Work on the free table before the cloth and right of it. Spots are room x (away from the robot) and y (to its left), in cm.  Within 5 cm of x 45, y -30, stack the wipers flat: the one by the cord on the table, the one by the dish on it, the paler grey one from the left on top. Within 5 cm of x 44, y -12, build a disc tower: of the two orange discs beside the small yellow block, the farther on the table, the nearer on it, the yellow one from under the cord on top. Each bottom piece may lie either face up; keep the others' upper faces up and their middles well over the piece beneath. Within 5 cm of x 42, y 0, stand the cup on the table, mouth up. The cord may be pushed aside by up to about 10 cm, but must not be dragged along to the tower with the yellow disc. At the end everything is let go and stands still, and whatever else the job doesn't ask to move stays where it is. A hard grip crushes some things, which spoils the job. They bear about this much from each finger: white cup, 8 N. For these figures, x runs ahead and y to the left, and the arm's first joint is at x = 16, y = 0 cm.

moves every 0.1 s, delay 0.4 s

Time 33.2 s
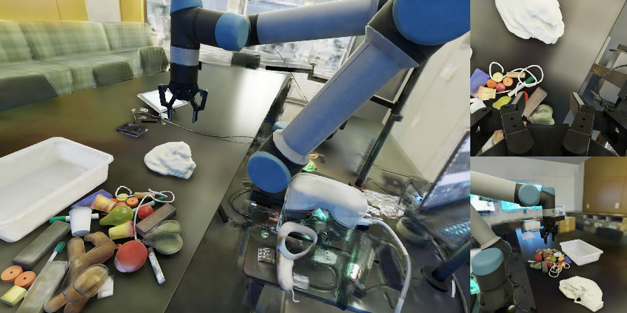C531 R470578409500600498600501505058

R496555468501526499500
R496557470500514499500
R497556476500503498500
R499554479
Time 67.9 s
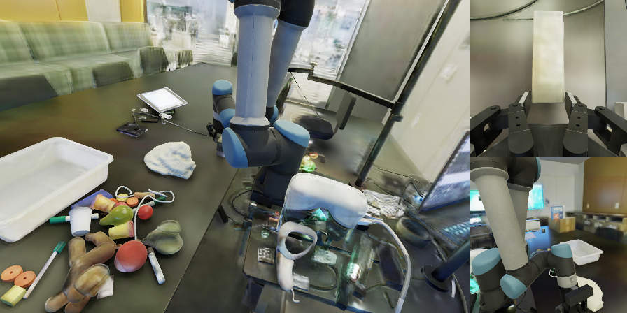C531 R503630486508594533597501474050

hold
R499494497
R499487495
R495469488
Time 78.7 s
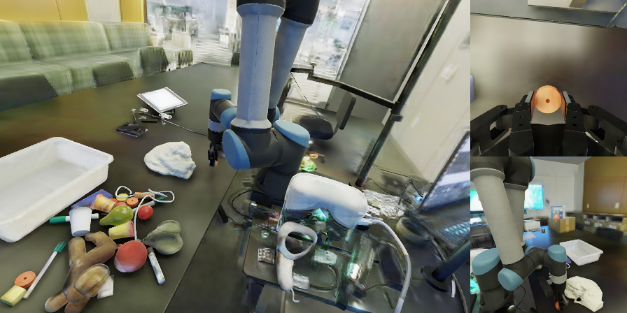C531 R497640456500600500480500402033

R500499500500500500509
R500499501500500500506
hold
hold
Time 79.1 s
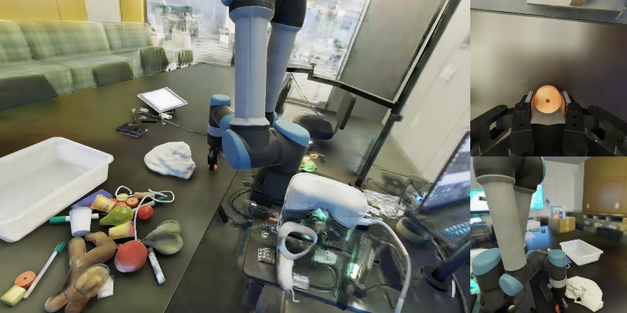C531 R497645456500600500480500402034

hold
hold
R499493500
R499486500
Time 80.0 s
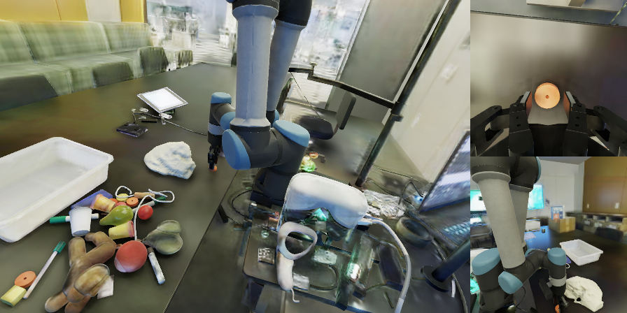C531 R497642455500600500480500402042

R466451458500503500500
R453476443500504500500
R451489441500505500500
R449501437501504500500
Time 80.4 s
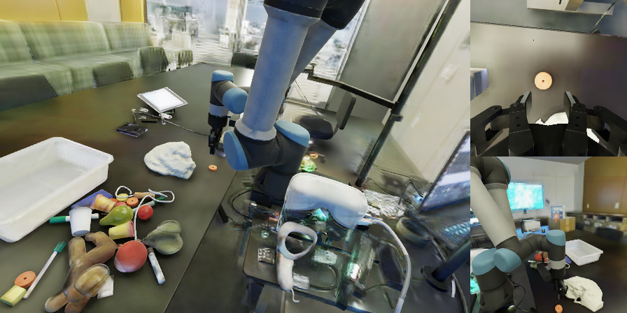C531 R495620452500600500480500402042

R449501437500505500500
R449502437500504500500
R448502437500505500500
R449502437500504500500
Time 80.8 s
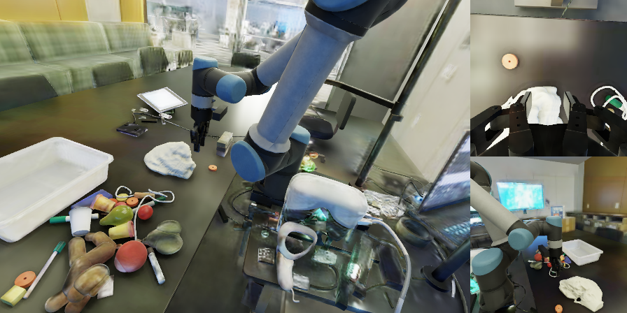C531 R480611433500600500475500403042

R449502436500505500500
R449502437500504500500
R448502436500504500500
R448502436500504500500
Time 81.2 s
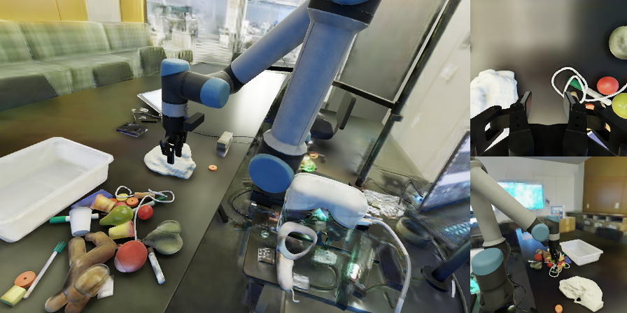C531 R462612409500600500469500405042

R449502436500505500500
R450503436500505500500
R450503436500504500500
R450504436500504500500
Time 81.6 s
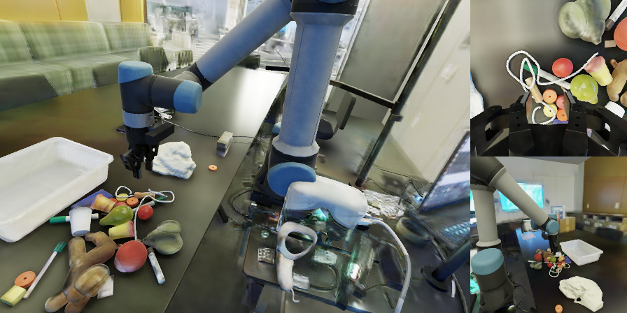C531 R444612386500600500464500407042

R450503436500504500500
R451505438500506500500
R453507439500506499500
R459517447500504499500
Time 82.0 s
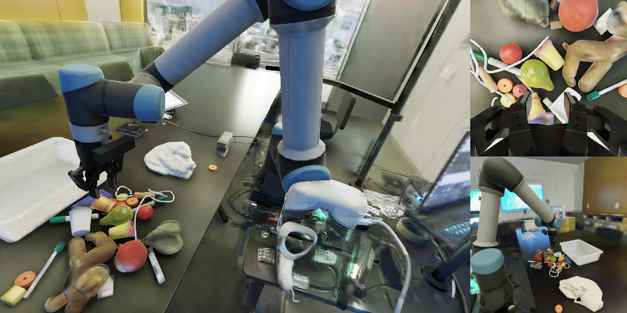C531 R426613363500600500459500409042

R464523453
R471533463
R475536467
R484532479
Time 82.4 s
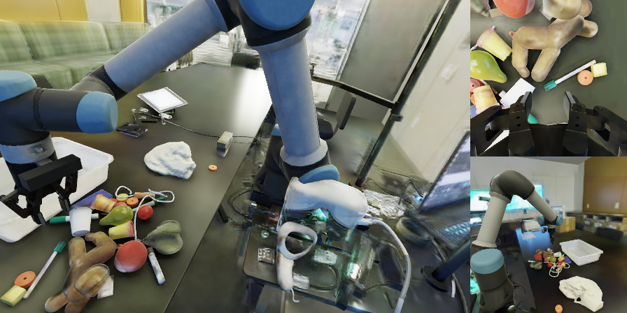C531 R409614341500600500453500412042

R489524486
R495512494
R498507496
R500502498
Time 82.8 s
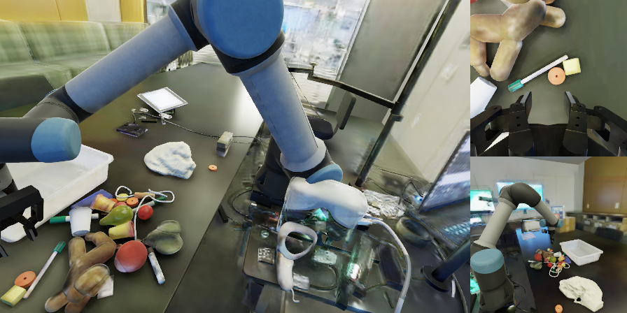C531 R400623328500600500453500412042

R500502499
R500502499
R500502499
hold
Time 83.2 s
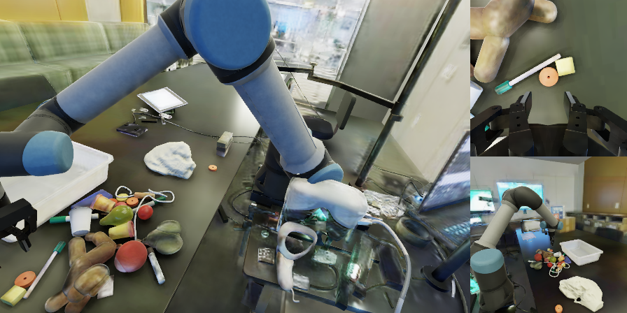C531 R397629325500600500453500412042

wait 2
R500507500
R500513500
R500526500
R501535500
R502537500
R502532500
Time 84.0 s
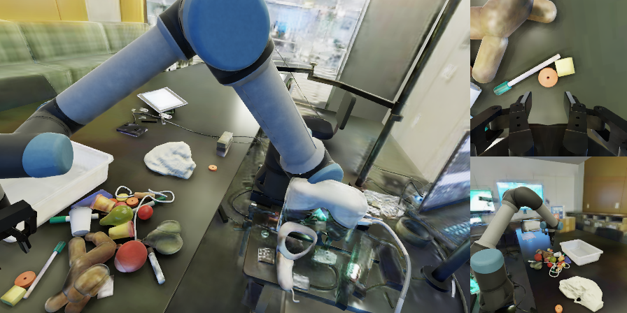C531 R397630325500600500453500412042

R504523499
R506518498
R508509498
R507505498
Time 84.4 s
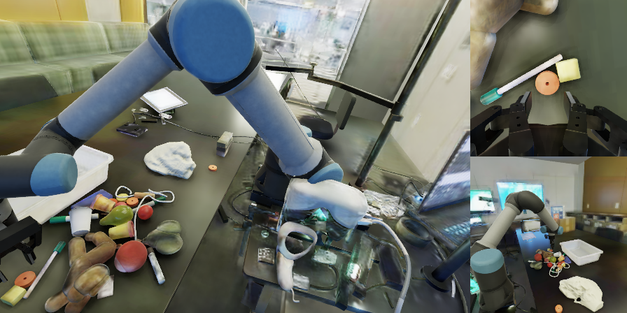C531 R396641325500600500453500412042

R505502499500500500460
R502500499500500500460
R501499500500500500460
R501499500500500500467
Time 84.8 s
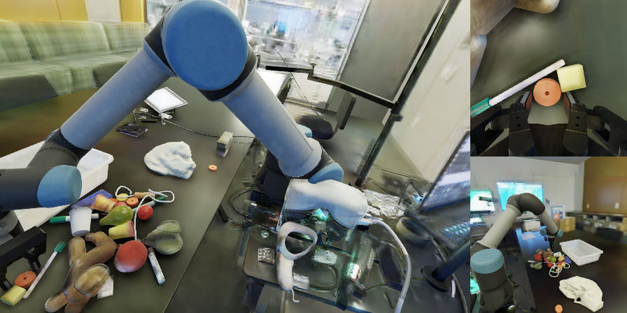C531 R398647324500600500453500412042

R501499500500500500467
R501499500500500500467
hold
hold
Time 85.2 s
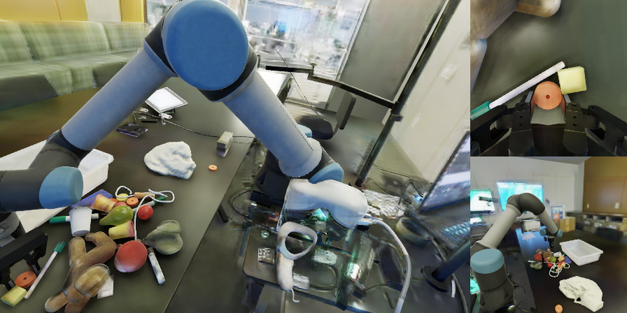C531 R399647324500600500453500412033

hold
R501492500
R502485500
R503465499
R504451499
R508437503
R511435507
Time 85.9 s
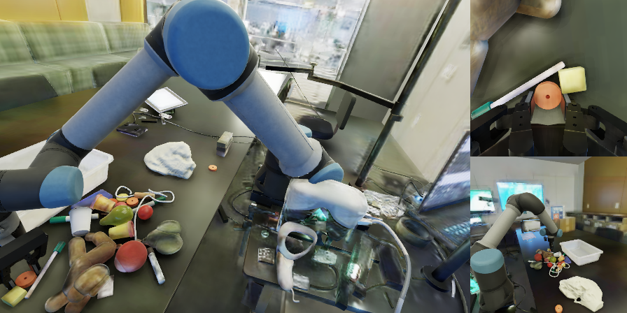C531 R399646324501600500453500412033

R521443523
R529453537500498501490
R540473555500496501490
R543484563500495501490
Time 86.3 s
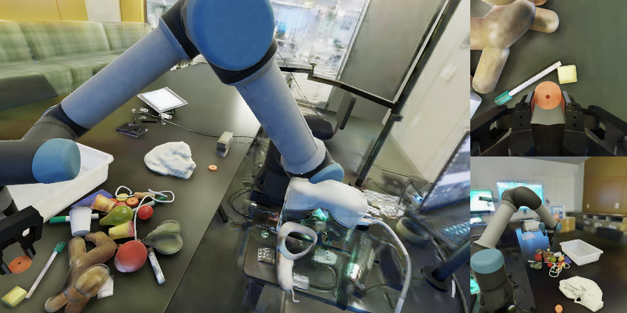C531 R401628324501600500453500412033

R546494569500495500490
R546494570500496500490
R546495569500496500490
R546495569500496501490
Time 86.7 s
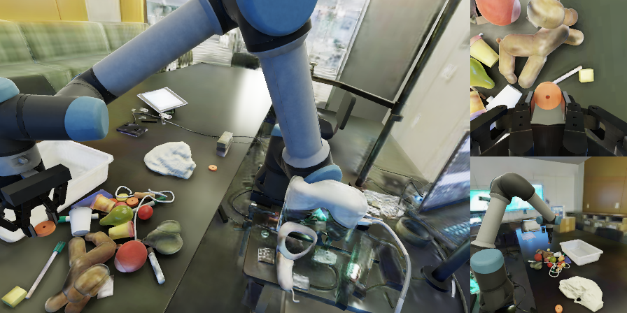C531 R413614338500600500456500410033

R546495569500495501490
R546495570500496501490
R546495570500496500490
R546496569500496500490
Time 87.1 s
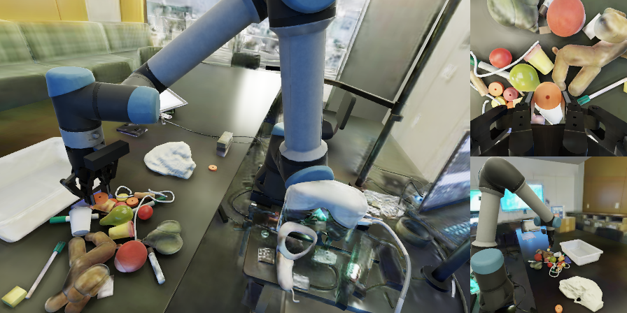C531 R430612362501600500461500408033

R547496569500495500490
R547496569500496501490
R548495569500496501490
R548496569500496501490
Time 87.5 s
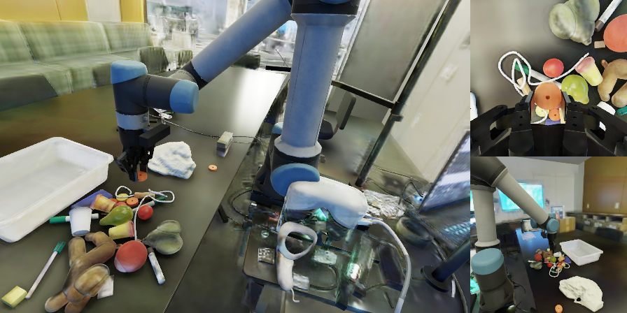C531 R447611387501600500466500406033

R548496569500495500490
R548497569500495500490
R548499568500495500490
R549502568500494500490
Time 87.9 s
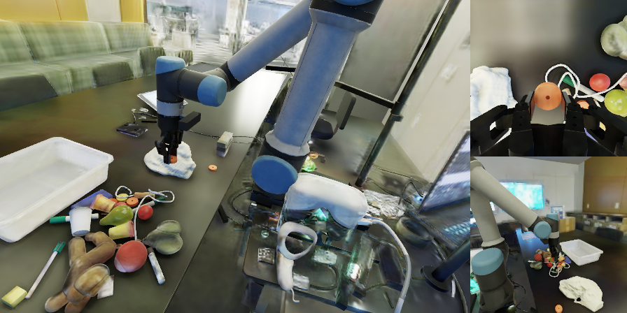C531 R464610412500600500471500404033

R544519559500496500490
R539535551
R527550534
R520553523
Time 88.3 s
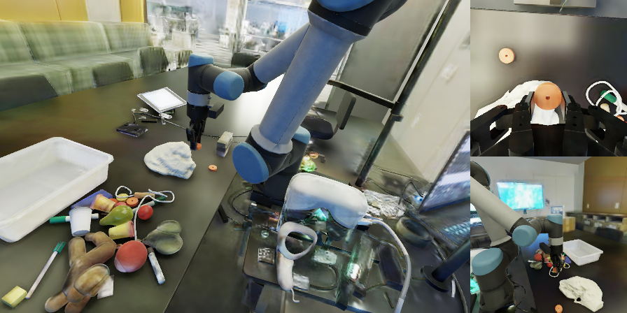C531 R481609437500600500478500403033

R511543510
R507530506
R503512503
R502506502
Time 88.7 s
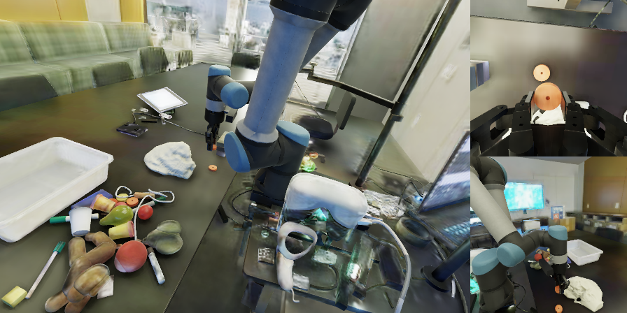C531 R493621454500600500480500402033

hold
hold
hold
hold
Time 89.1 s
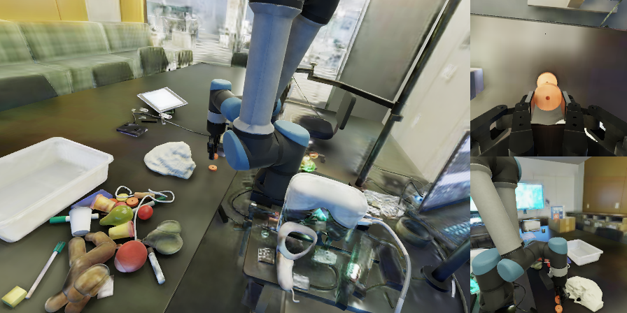C531 R495631456500600500480500402033

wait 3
R500505500
R500510500
R500519500
R500523500
R501522499
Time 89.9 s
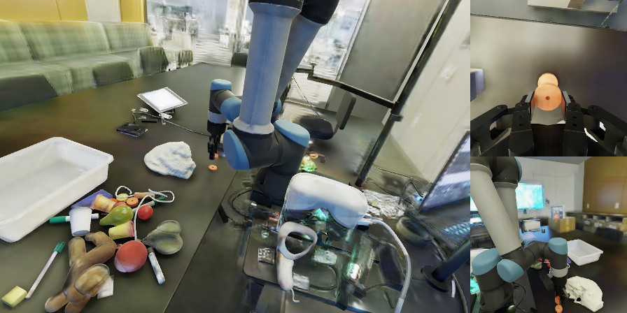C531 R495631456500600500480500402033

R501517499
R500512499
R500511500
R500506500500500500514
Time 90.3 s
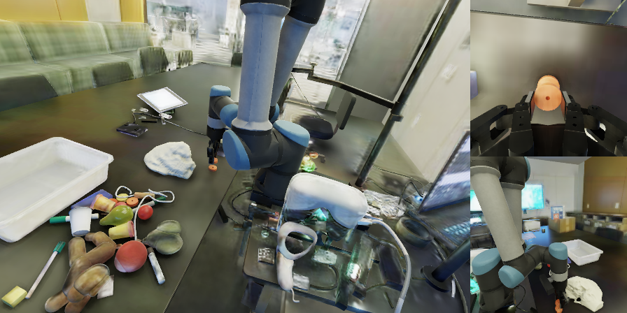C531 R495638456500600500480500402033

R500503500500500500509
R500499500500500500509
R500500500500500500506
R500499500
